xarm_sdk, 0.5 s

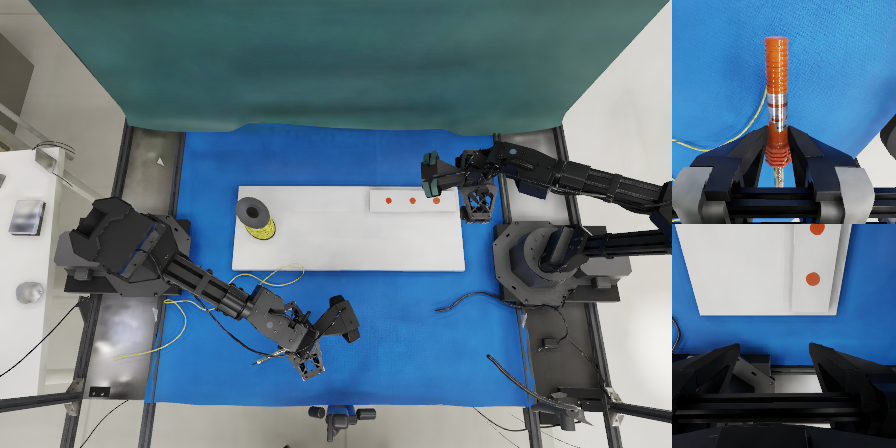R 107 -271 153, 0 0 -100, 100 1 0, 64. L -195 83 71, 2 2 -100, -90 -44 -2, 16. Camera -233 4 1010, 31 1 -95, 2 -100 0
right.set_servo_cartesian([106.7, -270.7, 152.7, -179.8, 0.1, 90.5])
right.set_gripper_position(836)
left.set_servo_cartesian([-194.7, 82.6, 70.5, -178.7, 0.4, -64.1])
left.set_gripper_position(212)

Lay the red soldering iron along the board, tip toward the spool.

right.set_servo_cartesian([106.6, -270.8, 152.7, -179.8, 0.1, 90.5])
right.set_gripper_position(850)
left.set_servo_cartesian([-197.6, 77.5, 90.2, -180.2, -0.6, -64.0])
left.set_gripper_position(0)
